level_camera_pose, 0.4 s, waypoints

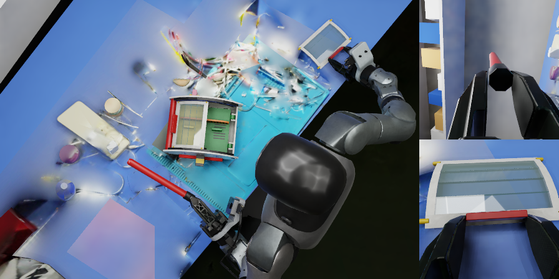R 371 1196 464, -55 50 67, 78 1 63, 50. L -41 1043 45, -65 -26 71, -20 97 16, 20. Camera 1206, 0 98 18, 100 0 0
R593799366445550567578501563050 L490761261435474571480597516020

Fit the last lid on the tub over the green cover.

R594796365445549568578501562007 L490761261435474571480597516000
